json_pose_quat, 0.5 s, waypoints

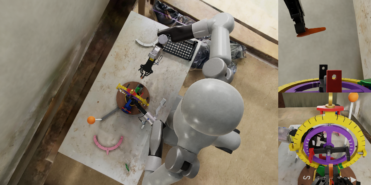R 348 -119 250, 10 97 -22, 100 -10 2, 7. L 355 35 202, 92 -38 0, 1 1 -100, 18. Camera 256 127 1434, 6 -12 -99, -91 -42 0
{"right": {"position": [0.348, -0.119, 0.250], "rotation": [0.416, -0.575, -0.527, -0.468], "gripper": 0.007}, "left": {"position": [0.355, 0.035, 0.202], "rotation": [0.398, -0.388, 0.591, -0.585], "gripper": 0.018}}

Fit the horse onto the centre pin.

{"right": {"position": [0.354, -0.054, 0.272], "rotation": [0.468, -0.533, -0.467, -0.528], "gripper": 0.000}, "left": {"rotation": [0.397, -0.388, 0.590, -0.586], "gripper": 0.000}}
